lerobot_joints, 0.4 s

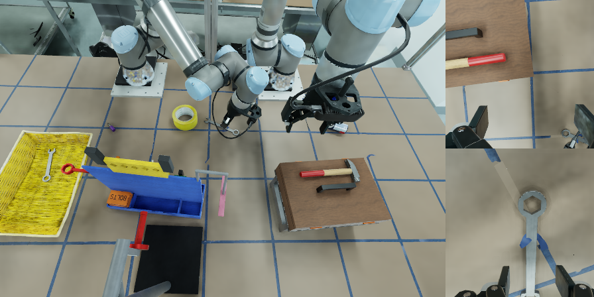R joints 135 -63 100 -110 -97 -18, 298 71 52, -14 -27 -95, 90 -44 0, 51. L joints -89 -93 -87 -82 91 4, 549 261 356, 12 1 -99, -4 -100 -2, 87. Camera 860 13 813, -48 5 -87, 1 100 5
{"right_j1.pos": 135.0, "right_j2.pos": -63.4, "right_j3.pos": 99.6, "right_j4.pos": -109.7, "right_j5.pos": -96.7, "right_j6.pos": -18.3, "right_grip.pos": 58, "left_j1.pos": -88.5, "left_j2.pos": -93.0, "left_j3.pos": -87.5, "left_j4.pos": -82.2, "left_j5.pos": 90.8, "left_j6.pos": 4.1, "left_grip.pos": 100}

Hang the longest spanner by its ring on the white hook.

{"right_j1.pos": 134.8, "right_j2.pos": -62.4, "right_j3.pos": 100.8, "right_j4.pos": -111.8, "right_j5.pos": -96.7, "right_j6.pos": -18.2, "right_grip.pos": 57, "left_j1.pos": -88.5, "left_j2.pos": -93.0, "left_j3.pos": -87.5, "left_j4.pos": -82.2, "left_j5.pos": 90.8, "left_j6.pos": 4.1, "left_grip.pos": 100}
